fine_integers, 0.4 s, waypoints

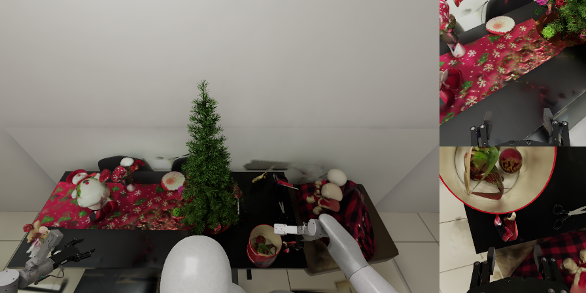R 330 -388 203, 23 11 -97, 97 -7 23, 53. L 260 524 292, 70 -42 -57, -52 -85 -1, 71. Camera -73 -36 1238, 69 0 -72, 0 -100 0
33040,-38818,20258,22099,20875,3805,5333,25963,52407,29153,24906,-7049,13044,7057

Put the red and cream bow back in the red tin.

33493,-40926,13560,15527,24721,1557,5214,25963,52407,29153,24906,-7049,13044,7060
